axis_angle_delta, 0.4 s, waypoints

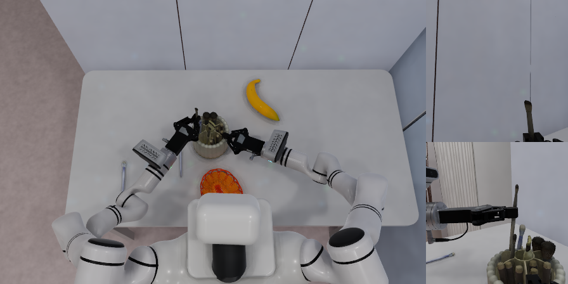R 412 -24 126, 46 85 -25, 88 -48 -1, 0. L 448 65 195, 80 -60 2, -60 -80 8, 6. Camera -35 30 1269, 35 -1 -94, -3 -100 0

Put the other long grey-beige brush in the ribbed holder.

right position: -0.1 -0.1 -0.4; rotation: -0.90 0.37 -0.23 0.9
left position: -0.7 -0.3 -4.8; rotation: -0.52 -0.43 -0.74 0.6; gripper: 0.0
